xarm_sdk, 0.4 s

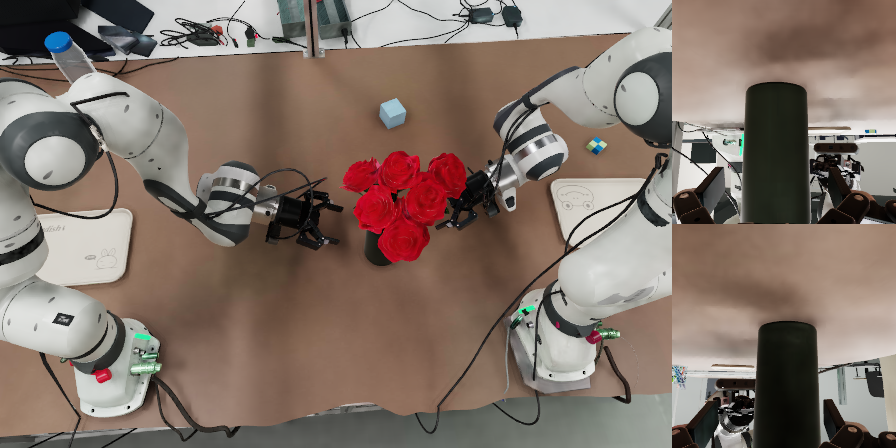R 268 -254 108, -27 89 -37, -95 -30 -3, 88. L 247 -26 112, -18 -92 -35, 98 -19 1, 88. Camera -224 12 1085, 44 -2 -90, -7 -100 -1
right.set_servo_cartesian([267.8, -253.7, 108.4, -175.4, 68.4, -68.4])
right.set_gripper_position(847)
left.set_servo_cartesian([246.6, -25.5, 112.4, 178.9, 69.3, 78.1])
left.set_gripper_position(845)

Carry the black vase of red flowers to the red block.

right.set_servo_cartesian([257.7, -259.7, 124.1, -180.2, 70.1, -72.5])
right.set_gripper_position(850)
left.set_servo_cartesian([246.7, -14.5, 123.7, 180.6, 70.2, 78.6])
left.set_gripper_position(850)
